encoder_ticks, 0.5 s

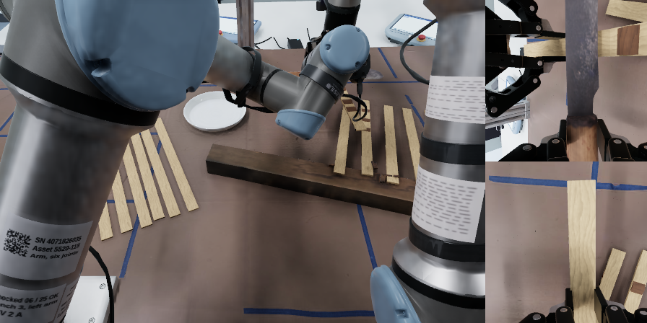R joints 91 -62 84 -113 -90 -4, 662 -228 128, -1 0 -100, 9 -100 -1, 24. L joints -133 -129 -91 -8 123 56, 590 -153 148, 77 3 -64, -64 -5 -77, 30. Camera -149 -14 601, 70 3 -71, 2 -100 -3
3087,1343,3008,759,1022,1999,24,535,577,1011,1951,3451,2685,30

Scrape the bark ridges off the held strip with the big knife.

3087,1343,3008,759,1022,1999,0,484,601,937,1973,3482,2638,0
